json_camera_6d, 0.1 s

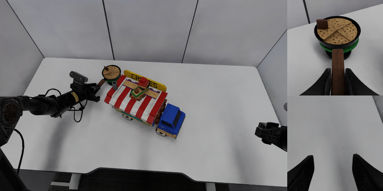R 351 90 468, 15 -12 98, 97 20 -12, 47. L -214 -40 774, 44 -36 82, 86 42 -28, 17. Camera 695, 0 -56 -83
{"right": {"position": [0.351, 0.090, 0.468], "rotation": [0.180, -0.973, -0.145, 0.972, 0.198, -0.124], "gripper": 0.047}, "left": {"position": [-0.214, -0.040, 0.774], "rotation": [0.242, -0.834, -0.496, 0.864, 0.417, -0.281], "gripper": 0.017}}

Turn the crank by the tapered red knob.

{"right": {"position": [0.351, 0.090, 0.467], "rotation": [0.179, -0.973, -0.146, 0.972, 0.198, -0.124], "gripper": 0.048}, "left": {"position": [-0.210, -0.035, 0.778], "rotation": [0.243, -0.838, -0.488, 0.861, 0.419, -0.290], "gripper": 0.000}}
